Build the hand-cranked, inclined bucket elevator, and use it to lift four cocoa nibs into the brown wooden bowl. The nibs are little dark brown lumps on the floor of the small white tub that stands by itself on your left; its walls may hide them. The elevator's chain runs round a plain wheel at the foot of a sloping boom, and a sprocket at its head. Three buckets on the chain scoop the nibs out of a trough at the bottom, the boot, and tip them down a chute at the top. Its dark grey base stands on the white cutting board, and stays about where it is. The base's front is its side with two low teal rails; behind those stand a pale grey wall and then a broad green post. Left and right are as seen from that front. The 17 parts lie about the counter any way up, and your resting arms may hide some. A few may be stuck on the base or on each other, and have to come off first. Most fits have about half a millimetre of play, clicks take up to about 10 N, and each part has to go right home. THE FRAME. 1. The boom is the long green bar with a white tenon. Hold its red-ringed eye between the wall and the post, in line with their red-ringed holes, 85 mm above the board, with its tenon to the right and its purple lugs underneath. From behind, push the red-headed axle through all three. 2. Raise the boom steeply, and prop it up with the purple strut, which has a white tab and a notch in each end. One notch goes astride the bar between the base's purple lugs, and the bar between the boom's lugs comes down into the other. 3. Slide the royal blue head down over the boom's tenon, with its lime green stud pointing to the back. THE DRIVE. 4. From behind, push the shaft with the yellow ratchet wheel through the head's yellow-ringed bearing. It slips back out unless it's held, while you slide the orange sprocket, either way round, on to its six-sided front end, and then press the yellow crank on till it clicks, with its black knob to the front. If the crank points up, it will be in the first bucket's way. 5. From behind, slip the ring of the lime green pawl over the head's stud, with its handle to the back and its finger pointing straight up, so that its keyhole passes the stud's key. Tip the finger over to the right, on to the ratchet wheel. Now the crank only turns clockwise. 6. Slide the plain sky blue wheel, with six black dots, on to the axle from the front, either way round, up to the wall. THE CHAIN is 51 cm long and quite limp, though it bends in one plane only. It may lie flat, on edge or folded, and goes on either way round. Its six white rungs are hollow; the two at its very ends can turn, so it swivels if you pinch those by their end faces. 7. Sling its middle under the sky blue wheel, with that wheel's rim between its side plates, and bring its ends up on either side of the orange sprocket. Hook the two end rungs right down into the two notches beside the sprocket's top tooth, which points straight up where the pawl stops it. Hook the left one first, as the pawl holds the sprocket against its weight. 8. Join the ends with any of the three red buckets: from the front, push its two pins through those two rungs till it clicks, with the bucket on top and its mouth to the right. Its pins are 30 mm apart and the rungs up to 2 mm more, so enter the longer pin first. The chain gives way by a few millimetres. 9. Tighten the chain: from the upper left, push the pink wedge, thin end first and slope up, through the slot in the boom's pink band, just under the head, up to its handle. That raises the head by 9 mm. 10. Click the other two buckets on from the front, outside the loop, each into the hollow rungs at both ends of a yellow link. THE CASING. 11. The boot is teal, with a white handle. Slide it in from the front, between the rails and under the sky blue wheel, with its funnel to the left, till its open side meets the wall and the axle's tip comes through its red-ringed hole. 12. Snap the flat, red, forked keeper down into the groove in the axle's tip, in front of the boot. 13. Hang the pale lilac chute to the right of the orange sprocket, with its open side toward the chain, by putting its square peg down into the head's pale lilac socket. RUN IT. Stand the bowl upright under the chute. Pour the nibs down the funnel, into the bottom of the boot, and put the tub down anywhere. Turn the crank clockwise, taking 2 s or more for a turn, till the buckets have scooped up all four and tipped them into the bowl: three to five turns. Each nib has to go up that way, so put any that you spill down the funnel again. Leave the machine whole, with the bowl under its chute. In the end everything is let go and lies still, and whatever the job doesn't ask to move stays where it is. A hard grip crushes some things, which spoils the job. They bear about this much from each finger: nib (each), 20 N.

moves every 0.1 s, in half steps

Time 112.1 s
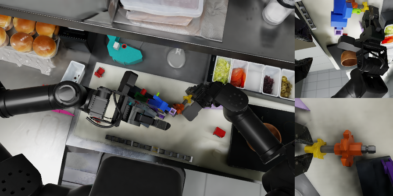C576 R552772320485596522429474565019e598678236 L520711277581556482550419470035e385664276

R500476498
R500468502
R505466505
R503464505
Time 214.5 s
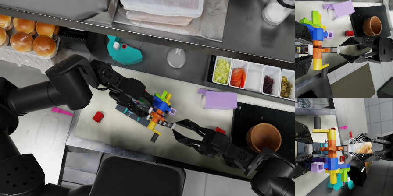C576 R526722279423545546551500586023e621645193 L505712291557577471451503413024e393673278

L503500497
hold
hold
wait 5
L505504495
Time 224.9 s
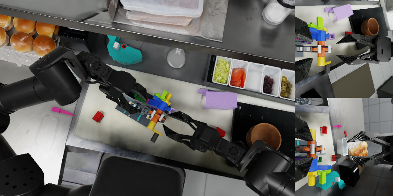C576 R517712283424545547550495586035e621646196 L499702293557577471450504414036e388668277

R509496496 L495498505
R511496495 L497500503
R511494493 L497502503
R509496494 L497502503
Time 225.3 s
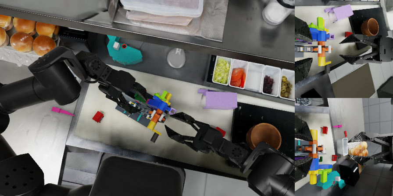C576 R519711282424545547550495586035e621644194 L498702293557577471450505414036e388667277

R507496496
R507496496
R509496494
R509496494
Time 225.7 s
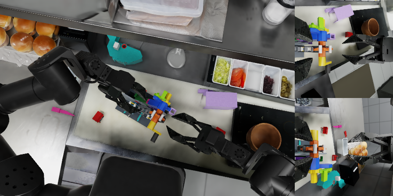C576 R521710281424545547550495586035e621642193 L498702294557577471450504413036e388667277

R509496494
R507496494
R507496494
R507496494
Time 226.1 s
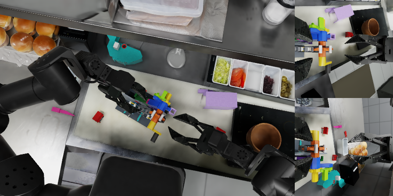C576 R522709280424545547550495586035e621640192 L498702294557577471450504413036e388667277

R507498494
R505498497498500500523
R503500497498500500523
R502500500500500500518
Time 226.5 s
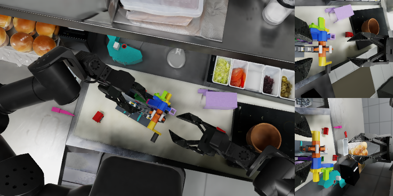C576 R523709280424545547550495586054e621639191 L498702294557577471450504413036e388667277

R500500500500500500508
hold
hold
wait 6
L497502503e497500497
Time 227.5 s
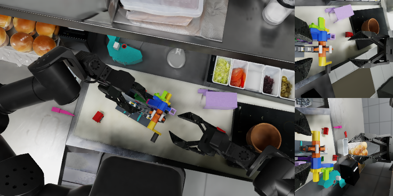C576 R523709280424545547550495586058e621639191 L498702294557577471450504413036e387667276

L483508508498498498500e485498487
L464518514496494499500e469494470
L445528518494492499500e454486457
L429534520493492497500e445478447
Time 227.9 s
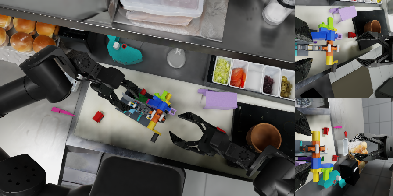C576 R523709280424545547550495586058e621639191 L490705297559575471453503412036e381665271

L413538521493492497500e441466439
L400538520494492499500e441452439
L395532517497492503500e446438442
L392524514501494504500e454426449
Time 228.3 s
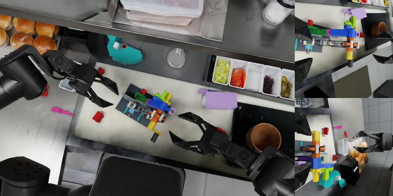C576 R523709280424545547550495586058e621639191 L471711301562574472457502410036e370654259

L399516508e464420459
L407510506501502506500e477418472
L421502503503506505500e487420487
L437494504505508505500e494428493
